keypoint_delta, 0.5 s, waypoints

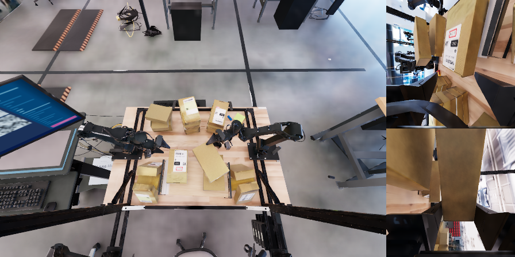R 83 796 269, -87 2 -49, -5 -100 3, 48. L -172 817 251, 81 57 -14, -58 80 -12, 73. Camera 1051, -1 90 43, 100 1 0

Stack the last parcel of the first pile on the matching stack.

R535486535498467498471543575 L478578528545461487503422464
